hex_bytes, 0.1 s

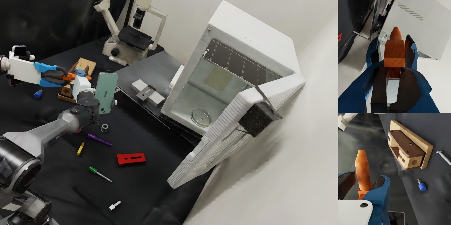R -137 631 720, -26 45 85, 9 89 -45, 44. L -164 613 689, 99 -4 11, -9 -89 45, 15. Camera 867, 26 66 71, 93 -37 0

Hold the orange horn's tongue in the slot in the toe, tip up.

7FD7F57FF80C7FF7F8FC48088077FD800800800FFF
